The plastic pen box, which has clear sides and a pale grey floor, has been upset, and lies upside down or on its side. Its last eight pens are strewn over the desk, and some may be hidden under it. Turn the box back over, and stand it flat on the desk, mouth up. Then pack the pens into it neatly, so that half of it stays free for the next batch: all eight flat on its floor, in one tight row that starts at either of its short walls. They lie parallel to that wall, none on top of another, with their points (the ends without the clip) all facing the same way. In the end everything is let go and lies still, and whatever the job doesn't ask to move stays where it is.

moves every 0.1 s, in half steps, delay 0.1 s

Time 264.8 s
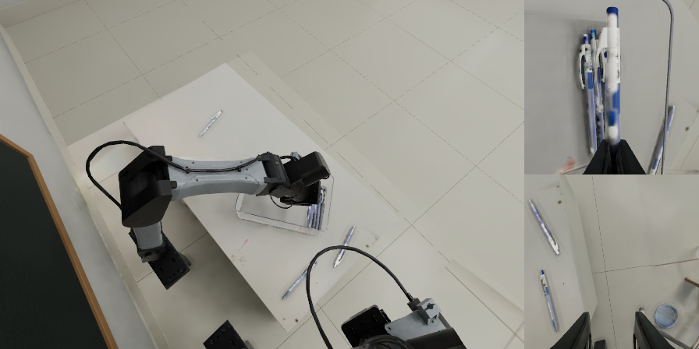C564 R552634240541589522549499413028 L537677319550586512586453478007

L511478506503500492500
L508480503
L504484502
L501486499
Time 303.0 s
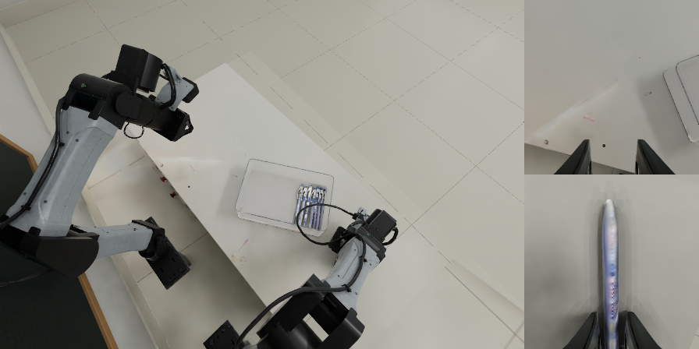C564 R562700290514597521584500445007 L454634350529587540582499443029

R496504496
R496504496
R496504496
R497498494
R499494493
R503468486
R508440479
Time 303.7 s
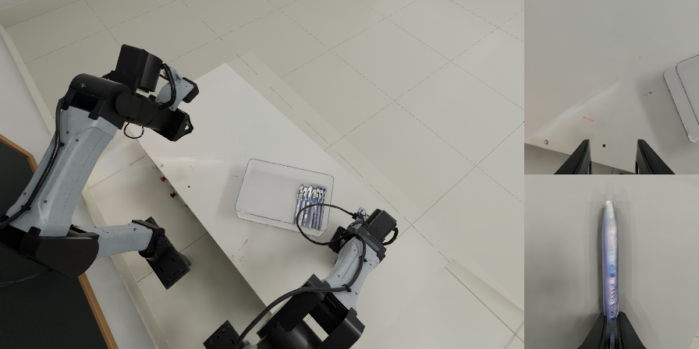C564 R562700290513597522584500446007 L454634350529587540582499443029

R506390475
R505342476
R490310487503486494500
R475300488504474493500
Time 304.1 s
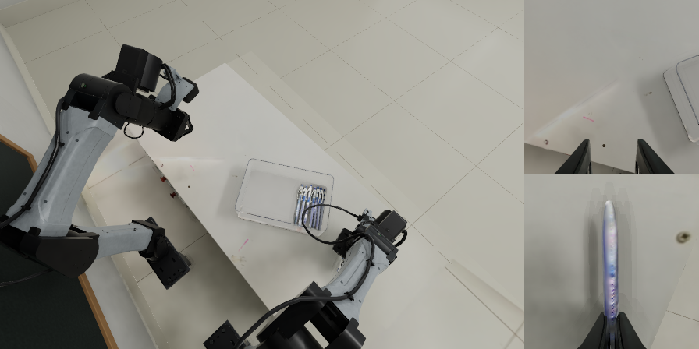C564 R563687286511598518584501446007 L454634350529587540582499443029

R450346479497440497500
R429396468489412503500
R415440465489380505500
R409456468491360505500
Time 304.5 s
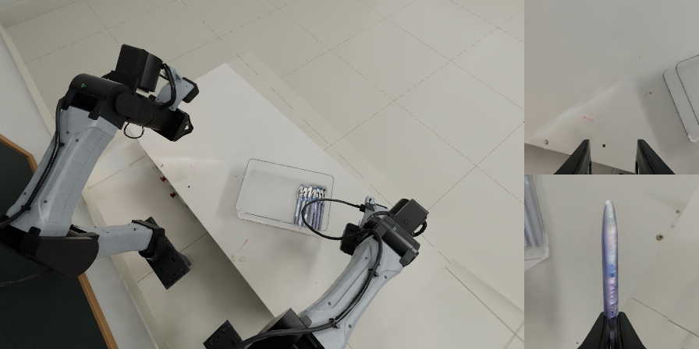C564 R557671283505598517597499476007 L454634350529587540582499443029

R409458473501348504500
R409456476510344505500
R409470479517354506500
R407488478521364508500
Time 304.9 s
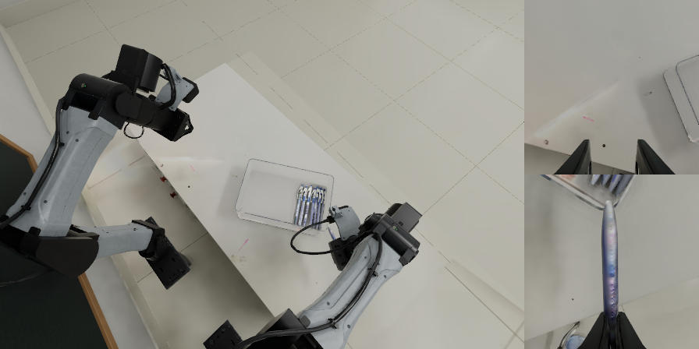C564 R547671279489598513589504545007 L454634350529587540582499443029

R409534476520396506500
R414570479518424505500
R431590488517454500500
R455592504519474493500
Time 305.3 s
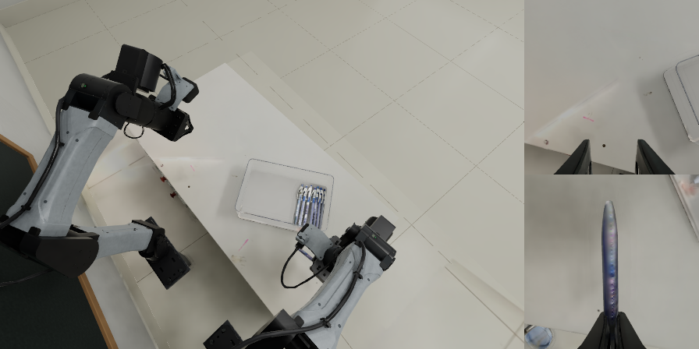C564 R532685272474596507562511578007 L454634350529587540582499443029

R482570519520486489500
R498548527520492486500
R510524531519496488500
R509516527514498492500
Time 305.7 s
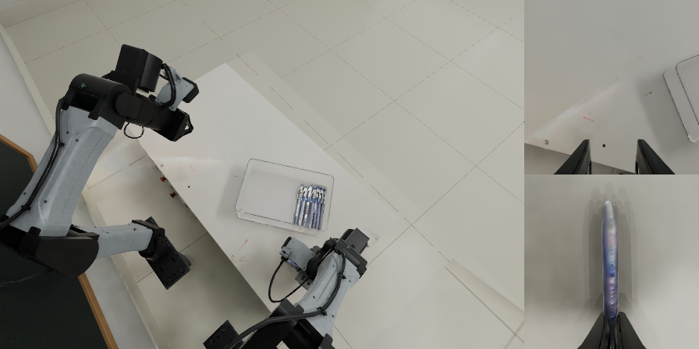C564 R528698272477597510558506581007 L454634350529587540582499443029

R505506520510498496500
R500502514507498499500
R495496510506498500500
R494494508
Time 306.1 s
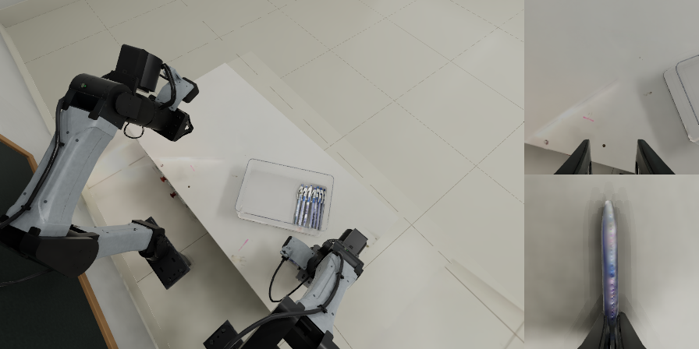C564 R530700273479597512558502581007 L454634350529587540582499443029

R494494508
R494494508
R494494508
R494494508
R496496507
R494496505
R496496501
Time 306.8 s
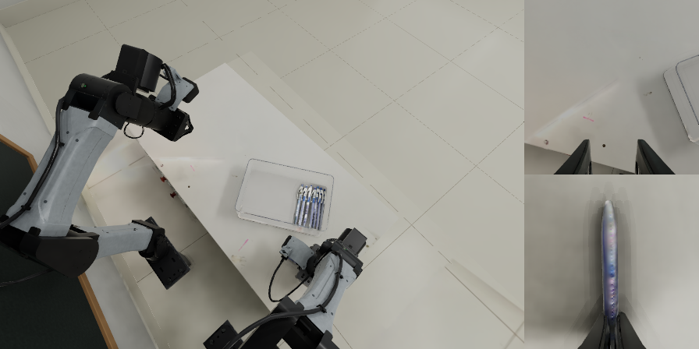C564 R529700274479597514558501582007 L454634350529587540582499443029

R496496501
R497496500
R497496500
R499496499
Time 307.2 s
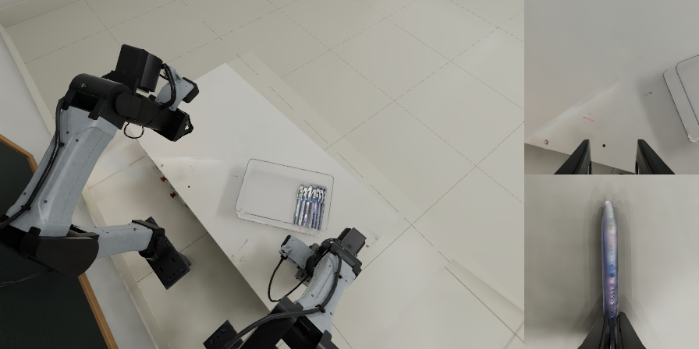C564 R529700275479597514557500582007 L454634350529587540582499443029

R500496497
R500496497
R502496496
R502496496
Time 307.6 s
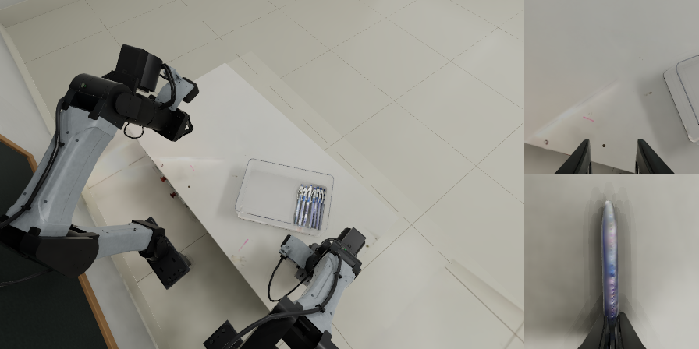C564 R529700275478597515557500582007 L454634350529587540582499443029

R502496496
R502496496
R503496497
R504496499
R506498500
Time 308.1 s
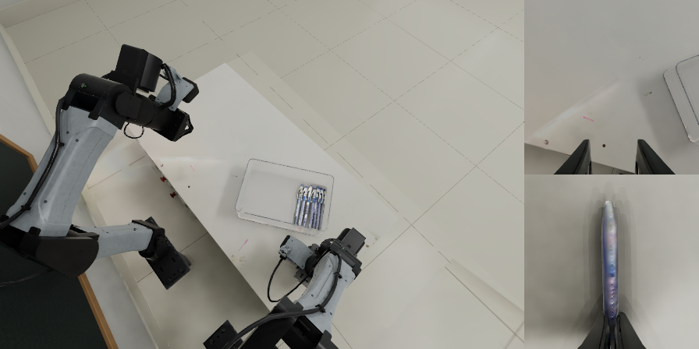C564 R528700274478596514557501582007 L454634350529587540582499443029

R506498500
R506498500
R506498500501500499520
R506498500500500500520
R504500502500500500513
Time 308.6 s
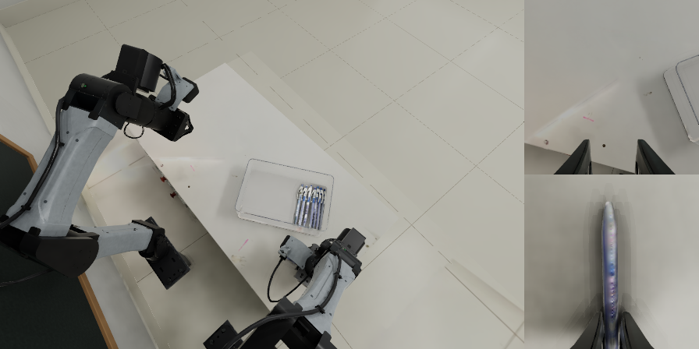C564 R528699274478597514557501582026 L454634350529587540582499443029

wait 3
R503496500501500499500
R504492502503500497500
R507470507507502490500
R512446513515504483500
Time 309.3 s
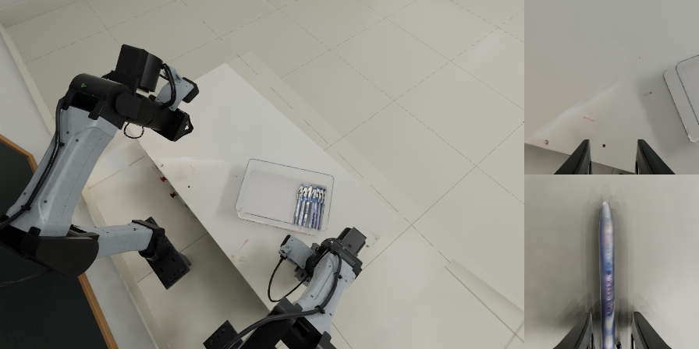C564 R529698275479597515557500582026 L454634350529587540582499443029

R514432515513524482500
R512430513510542485500
R504454507496574496500
R497474506486598508500
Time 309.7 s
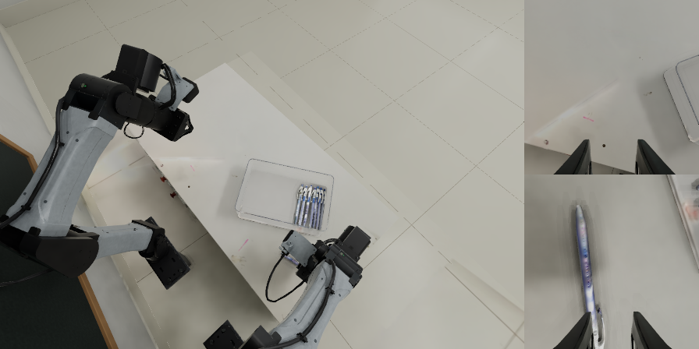C564 R531687277492597524567488573026 L454634350529587540582499443029

R493488504480620514500
R494492503478634512500
R494492500479642509500
R497492500481646507500
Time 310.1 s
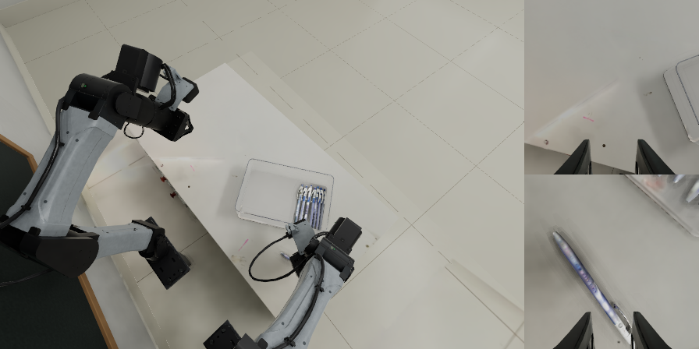C564 R529686277497599516596499527026 L454634350529587540582499443029

R500490500484650504500
R500490500486650500500
R499492501489650497500
R499494501490650493500
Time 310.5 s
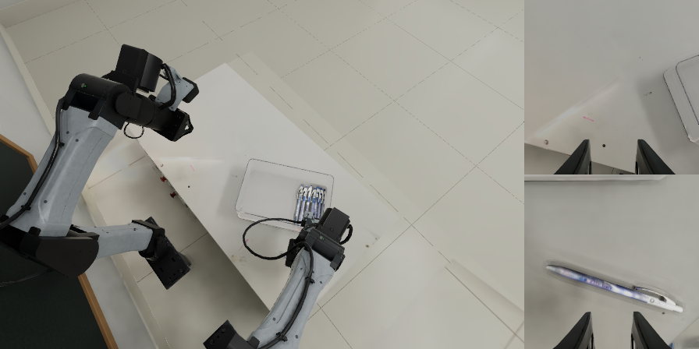C564 R527683278503600508592500460026 L454634350529587540582499443029

R500496500493650490500
R501498499493650487500
R501500499496650484500
R501502499496650482500
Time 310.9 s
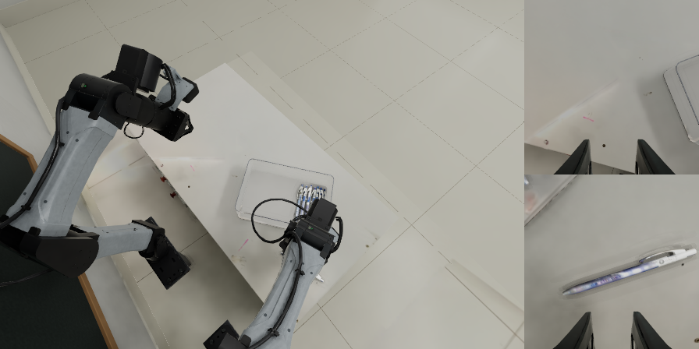C564 R526681278509600500546496411026 L454634350529587540582499443029

R501502499499648476500
R503500497499648473500
R504500496502634473500
R506500495502620473500
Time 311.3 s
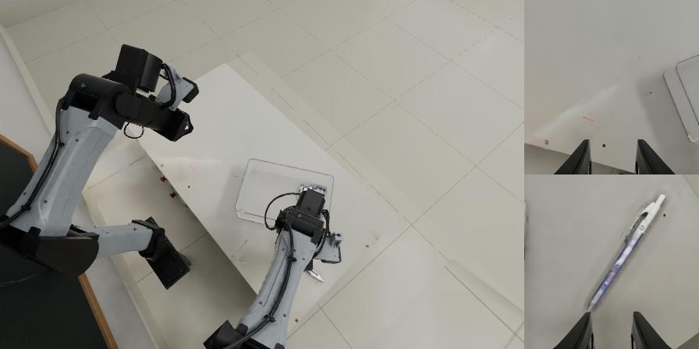C564 R524680279514599492481495402026 L454634350529587540582499443029

R507504493501588477500
R509506495499562482500
R509508495498538486500
R510506496497522489500
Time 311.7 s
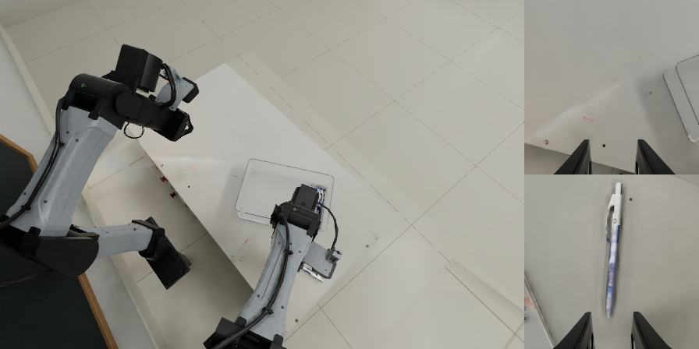C564 R524680278517598488447499415026 L454634350529587540582499443029

R509506497496512490500
R507506499495506491500
R507506499495504491500
R508508500495502494500
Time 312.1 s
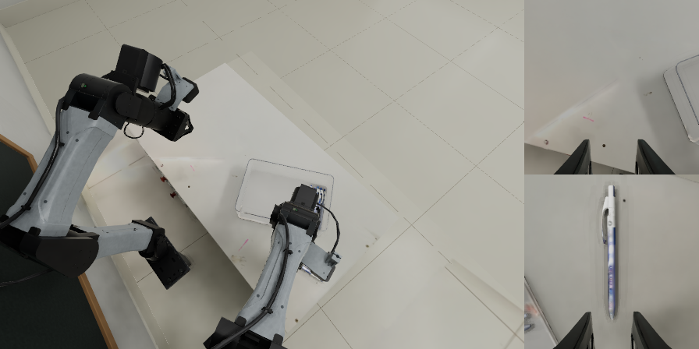C564 R524680278518598487444500417026 L454634350529587540582499443029

R508506500496502496500
R507504499
R504502499
hold
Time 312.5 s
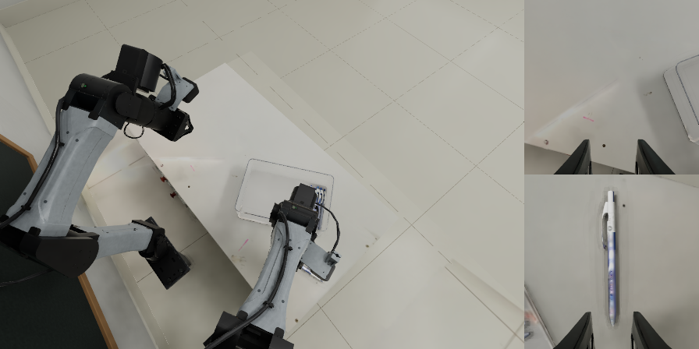C564 R525681278520597485443499418026 L454634350529587540582499443030

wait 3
R500508500
R503516497
R507548490
R510580482
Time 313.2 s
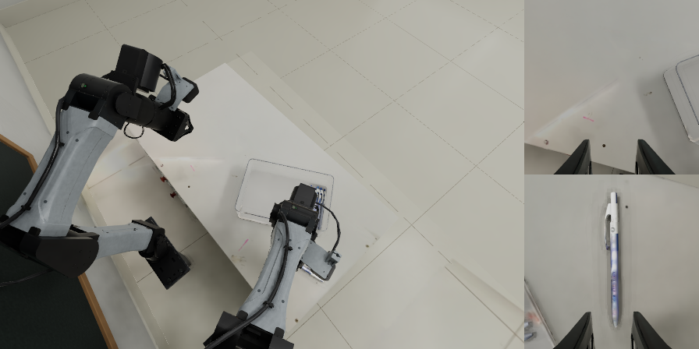C564 R525682278520597486443500418026 L454634350529587540582499443030

R513594479
R520588489
R521566502506496497500
R517550506506496497500
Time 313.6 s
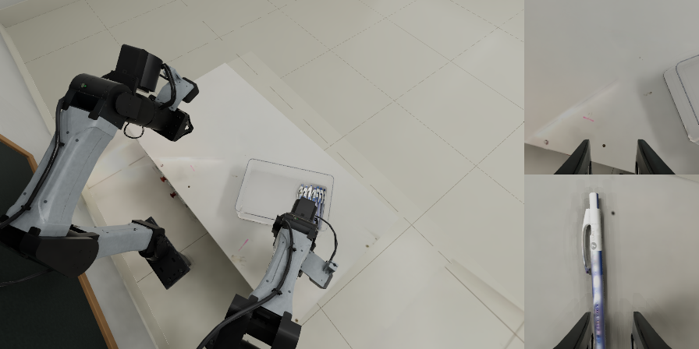C564 R526695274519597483442497419026 L454634350529587540582499443030

R514532506506496497500
R510522502
R506516497
R503512494
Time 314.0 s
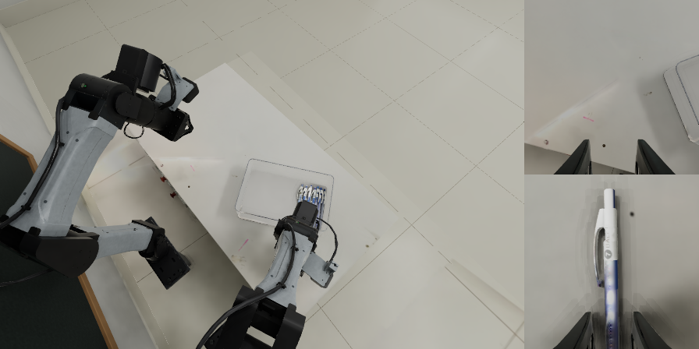C564 R528698276521597486443501418026 L454634350529587540582499443030

R502510490
R500510489
R500510489
R500508492
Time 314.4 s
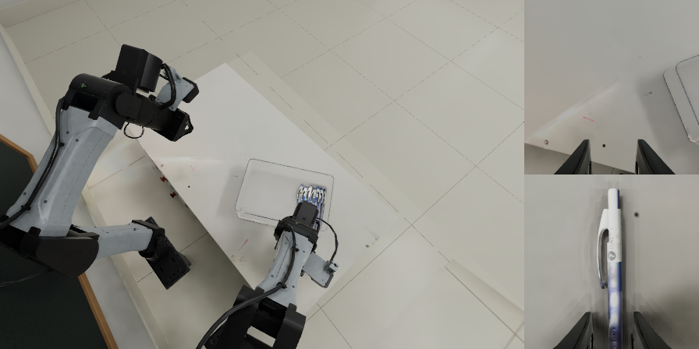C564 R528699275520597486443500418026 L454634350529587540582499443030

R502504496
hold
hold
hold
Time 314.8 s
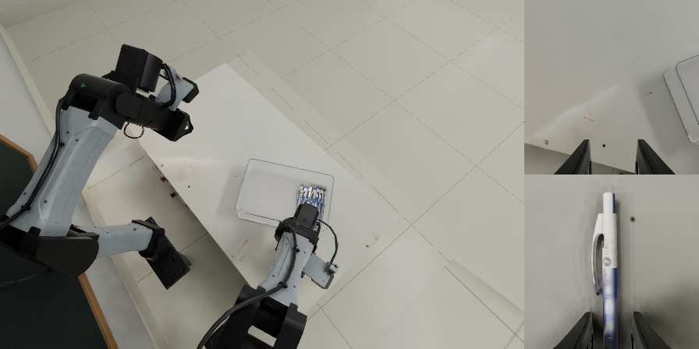C564 R528700275520597486444500417026 L454634350529587540582499443030

hold
R499500499500500500480
R499500499500500500480
R499500499499500501491
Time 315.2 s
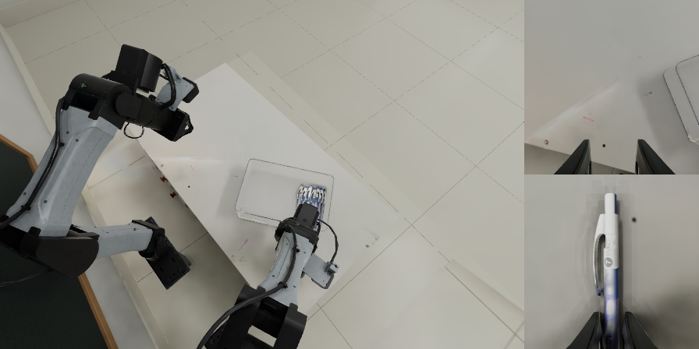C564 R529700275521597486444500417007 L454634350529587540582499443030

R497500497
R497500497
hold
R497496497
R496492496
R495468494
R493446493
R493404515
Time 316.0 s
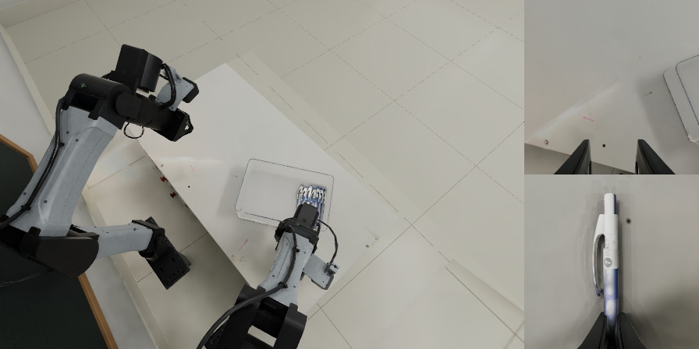C564 R528699273519597482444496417007 L454634350529587540582499443030

R496366542506500497500
R497348566507492496500
R488350569503486497500
R483382558493460498500
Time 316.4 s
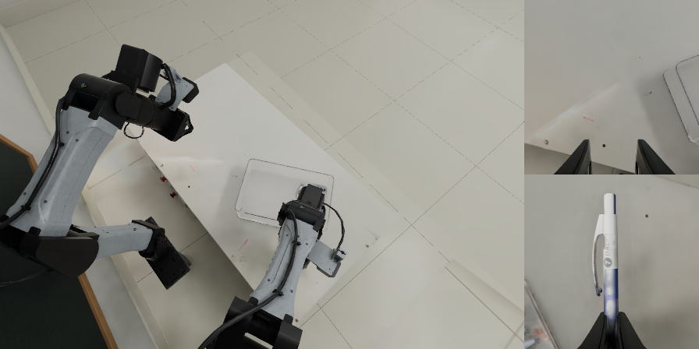C564 R529678284522597489446503416007 L454634350529587540582499443030

R483420546484436498500
R486462535473404495500
R491480537472382491500
R497486547472366485500
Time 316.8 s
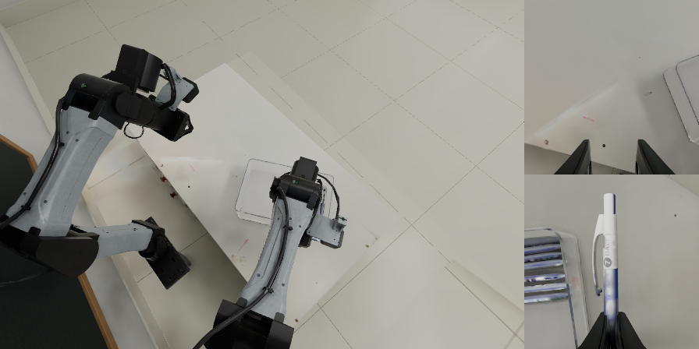C564 R527670291527596490481495402007 L454634350529587540582499443030

R503486558472358479500
R505488564471356475500
R507488565468356472500
R507486571465362469500
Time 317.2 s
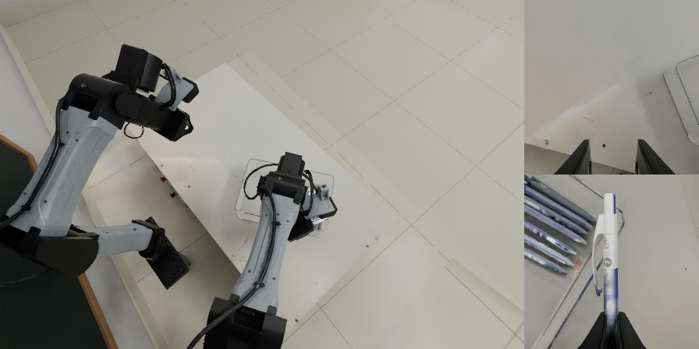C564 R526670297538592496546477414007 L454634350529587540582499443030

R506484577466366467500
R506494594470386468500
R504510609473404471500
R502522619482434478500
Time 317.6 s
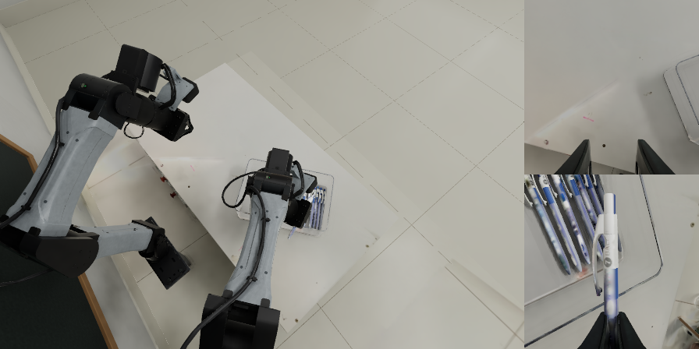C564 R526672305548588503581457460007 L454634350529587540582499443030

R501516626496456484500
R500498602507476490500
R499488575513486493500
R497480547514492495500
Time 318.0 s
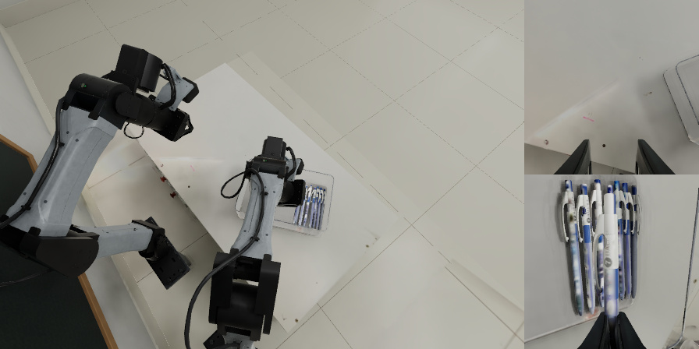C564 R527678317551586505584451478007 L454634350529587540582499443030

R496478537513496496500
R495480532513496496500
R495480532513498496500
R493482531513498496500
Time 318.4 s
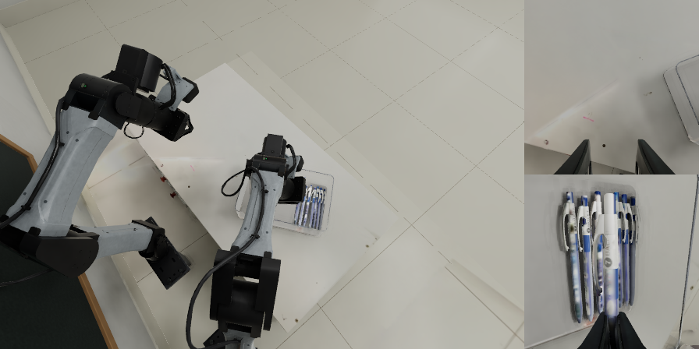C564 R527677318552585506584450479007 L454634350529587540582499443030

R492482529511498497500
R495486527511498497500
R498490518510500499500
R500496508
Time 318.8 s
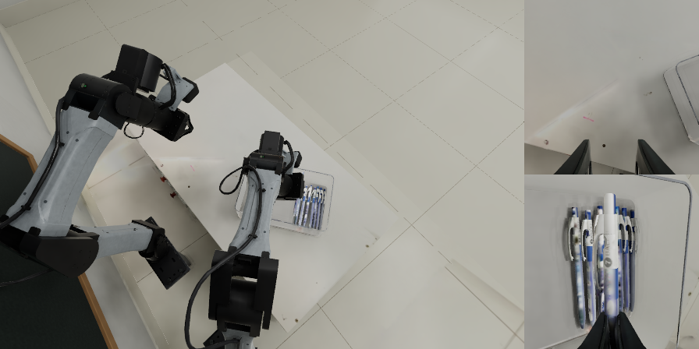C564 R526675322553584510584450478007 L454634350529587540582499443030

R500498503
hold
hold
hold
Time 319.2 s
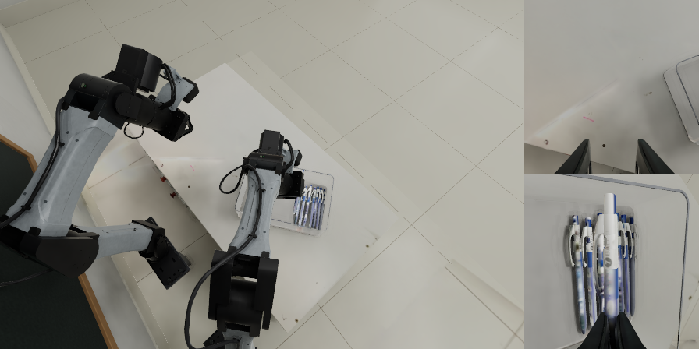C564 R526675322553584512584450477007 L454634350529587540582499443030

hold
R499510499
R497518497
R492552497
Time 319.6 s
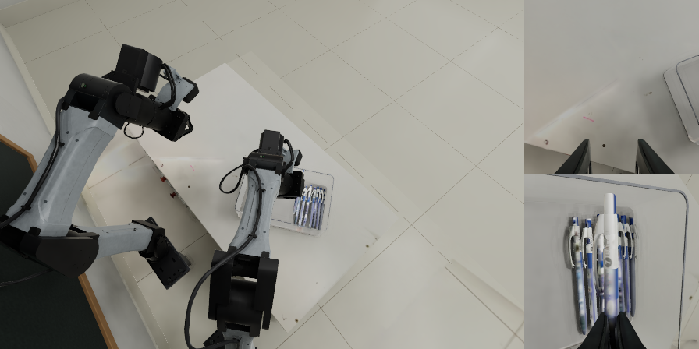C564 R526675323553584512584451476007 L454634350529587540582499443030

R486584497
R484604498
R489610503
R498592504
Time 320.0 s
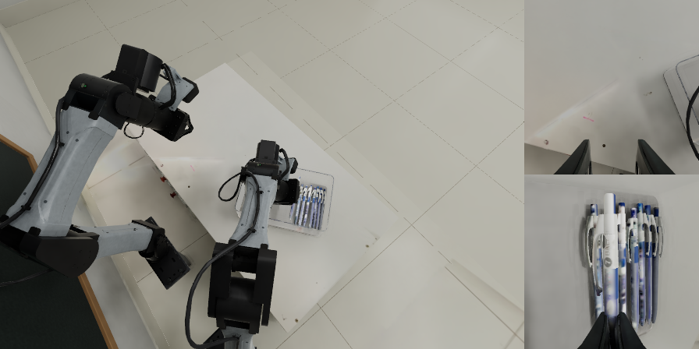C564 R524689321553584510584450478007 L454634350529587540582499443030

R507570507
R508542509
R508526506
R508518500
